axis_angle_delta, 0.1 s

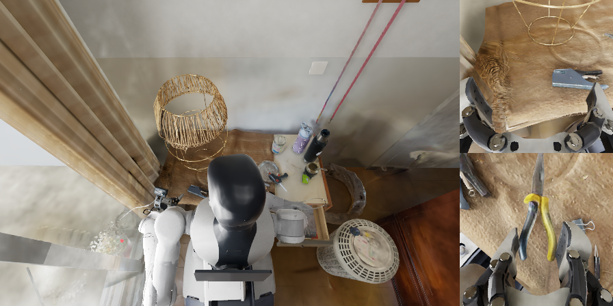R 303 29 75, 48 43 -77, 66 -75 0, 49. L 247 343 150, 92 -26 -29, -27 -96 0, 126. Camera -196 -3 1348, 50 1 -86, 1 -100 -1

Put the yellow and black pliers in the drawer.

right position: -0.1 -0.1 0.0; rotation: 0.62 -0.78 -0.06 0.2; gripper: 0.6
